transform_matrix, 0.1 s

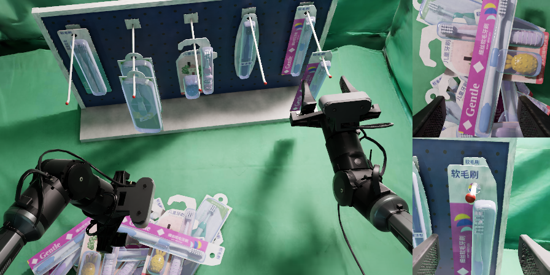R 473 -210 250, 99 10 -8, 10 -99 2, 68. L 238 155 146, -1 -38 -93, -99 14 -5, 65. Camera -8 4 908, 49 2 -87, 0 -100 -2
right matrix: 0.073 0.102 0.992 0.473 0.030 -0.995 0.100 -0.210 0.997 0.023 -0.076 0.250; gripper: 0.068
left matrix: -0.146 -0.989 -0.009 0.238 -0.916 0.139 -0.376 0.155 0.373 -0.047 -0.927 0.146; gripper: 0.065

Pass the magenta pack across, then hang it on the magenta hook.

right matrix: 0.183 0.147 0.972 0.444 -0.065 -0.985 0.161 -0.202 0.981 -0.092 -0.170 0.247
left matrix: -0.302 -0.948 -0.096 0.247 -0.905 0.317 -0.284 0.166 0.300 0.001 -0.954 0.107; gripper: 0.064
